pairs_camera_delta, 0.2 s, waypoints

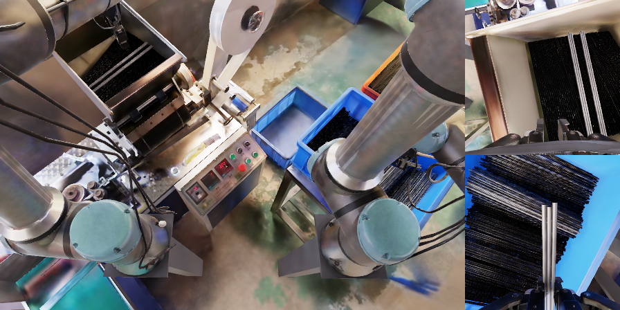R 473 9 862, -20 34 92, -40 83 -39, 14. L -330 -341 836, 2 43 90, -53 -76 37, 21. Camera 1191, -2 -43 -90

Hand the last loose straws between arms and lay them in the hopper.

R: position x=-83 y=-67 z=-23 rotation rx=+0.4 ry=-5.1 rz=-6.0 | L: position x=+107 y=+23 z=-28 rotation rx=+0.1 ry=+2.7 rz=+6.5 grip=-1
